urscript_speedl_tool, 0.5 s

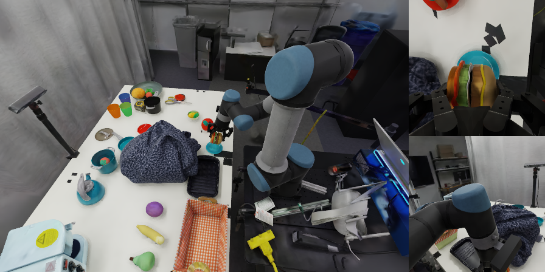R 70 809 753, -19 98 2, 97 19 -15, 57. Camera 910, 0 73 69, 100 0 0

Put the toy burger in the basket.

speedl(in_tool([-0.216, -0.027, -0.103, 0.05, 0.12, 0.81]), a=5)
rq_move(203)
